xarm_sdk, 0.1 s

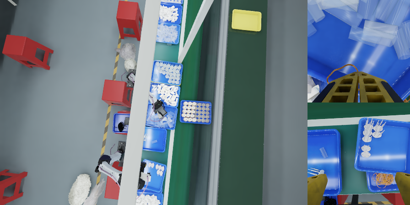R 277 -447 305, 49 -1 -87, -2 -100 0, 94. L 343 74 79, 8 -14 -99, -88 -48 0, 0. Camera 303 -4 1453, -1 11 -99, 99 12 0
right.set_servo_cartesian([277.5, -447.1, 305.5, -179.9, -29.1, -1.1])
right.set_gripper_position(848)
left.set_servo_cartesian([342.9, 73.9, 78.8, -179.9, -9.2, -61.2])
left.set_gripper_position(0)

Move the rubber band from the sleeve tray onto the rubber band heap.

right.set_servo_cartesian([277.4, -447.0, 305.6, -179.9, -29.1, -1.0])
right.set_gripper_position(850)
left.set_servo_cartesian([341.1, 75.6, 79.5, -179.9, -9.1, -61.2])
left.set_gripper_position(5)
